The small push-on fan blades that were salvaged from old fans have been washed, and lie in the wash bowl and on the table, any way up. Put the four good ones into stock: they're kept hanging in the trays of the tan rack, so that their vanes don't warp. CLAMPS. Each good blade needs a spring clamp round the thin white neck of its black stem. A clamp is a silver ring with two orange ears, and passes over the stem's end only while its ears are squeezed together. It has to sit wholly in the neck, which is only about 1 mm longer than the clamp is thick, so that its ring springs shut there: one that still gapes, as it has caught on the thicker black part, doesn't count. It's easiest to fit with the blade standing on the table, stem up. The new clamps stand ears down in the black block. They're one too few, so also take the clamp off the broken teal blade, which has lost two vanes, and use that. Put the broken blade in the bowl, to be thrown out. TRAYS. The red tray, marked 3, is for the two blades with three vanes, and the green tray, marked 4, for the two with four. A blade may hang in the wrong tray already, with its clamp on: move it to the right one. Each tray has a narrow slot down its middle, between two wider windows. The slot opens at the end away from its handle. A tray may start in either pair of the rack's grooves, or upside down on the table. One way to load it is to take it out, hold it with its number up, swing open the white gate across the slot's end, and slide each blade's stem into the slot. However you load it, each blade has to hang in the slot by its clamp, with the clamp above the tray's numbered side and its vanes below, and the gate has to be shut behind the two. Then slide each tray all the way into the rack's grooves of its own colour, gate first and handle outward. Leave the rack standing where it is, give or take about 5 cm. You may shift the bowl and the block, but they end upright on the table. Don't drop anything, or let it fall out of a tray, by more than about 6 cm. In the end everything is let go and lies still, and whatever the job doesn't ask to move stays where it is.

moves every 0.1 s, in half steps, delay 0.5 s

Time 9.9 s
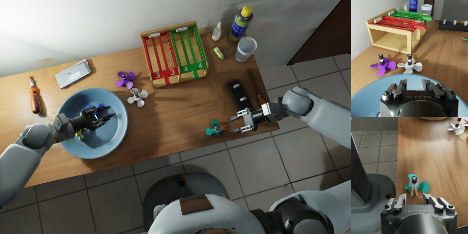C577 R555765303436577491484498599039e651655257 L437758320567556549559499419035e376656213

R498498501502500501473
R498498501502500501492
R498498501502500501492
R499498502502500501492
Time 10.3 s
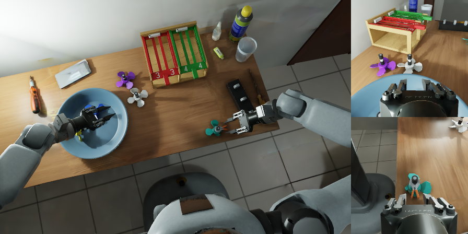C577 R553769303437577491484498599027e650655261 L437758320567556549559499419035e376656213

R499492502
R499484502
R499478502
R499474502
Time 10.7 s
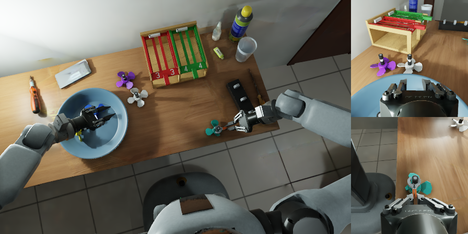C577 R552769303437577491483498599010e650655261 L437758320567556549559499419035e376656213

R498470501
R498464501
R497462503
R499464504
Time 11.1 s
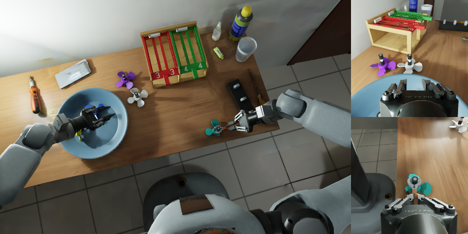C577 R553767303437577491484498599010e651655260 L437758320567556549559499419035e376656213

R499478502
R498490501
hold
hold
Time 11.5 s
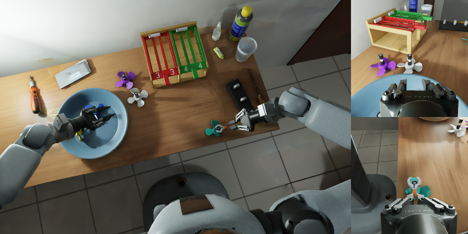C577 R553760303437577491483498599010e652655256 L437758320567556549559499419035e376656213

hold
hold
hold
hold
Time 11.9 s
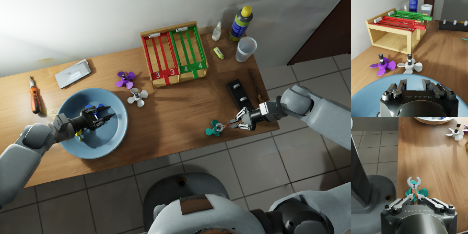C577 R552758303437577491483497599010e652654256 L437758320567556549559499419035e376656213

hold
R471480512498502499492
R443462523498506499492
R410452538502506499492
R396456540502510499492
R384472541502508499492
R382490538501508498492
R382500540499510496492
R385500545501510496492
R383502545501510498492
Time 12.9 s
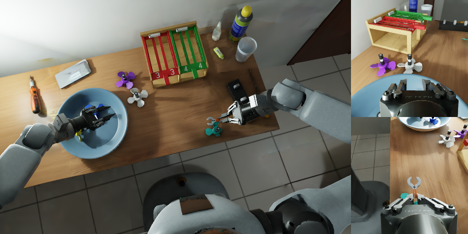C577 R537749310437577496491498600010e646652266 L437758320567556549559499419035e376656213

R382506547501512498492
R381508548501512498492
R382508547501510498492e385496570
R381516548501512498492e377494564
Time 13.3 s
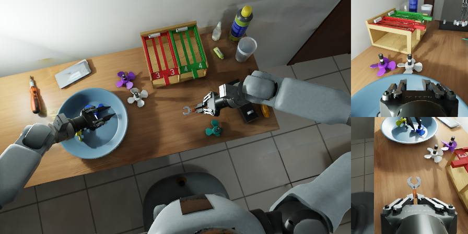C577 R513747319438579501499498600010e632649285 L437758320567556549559499419035e376656213

R385524550503512497492
R397542545501510496492
R408552537499508498492e386516533
R448546526501506498492e422500519
